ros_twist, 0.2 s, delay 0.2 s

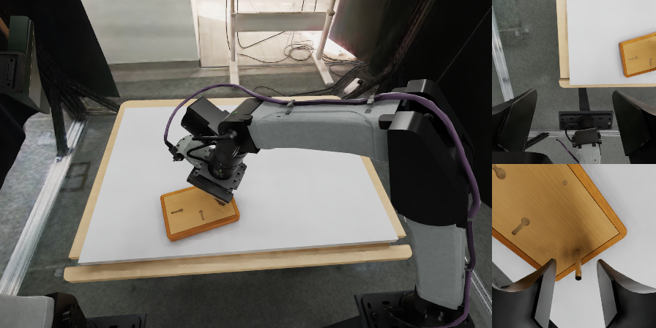R 275 50 51, 14 29 -95, 90 -43 0, 46. L 275 350 326, 49 -1 -87, -3 -100 -1, 87. Camera -42 44 574, 61 -8 -79, -8 -100 4

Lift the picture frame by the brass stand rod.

right_twist: {linear: {x: 0.000, y: 0.000, z: 0.000}, angular: {x: 0.01, y: 0.01, z: 0.01}}
right_gripper: {position: 0.000}
left_twist: {linear: {x: 0.000, y: 0.000, z: 0.000}, angular: {x: 0.00, y: 0.00, z: 0.00}}
left_gripper: {position: 0.087}
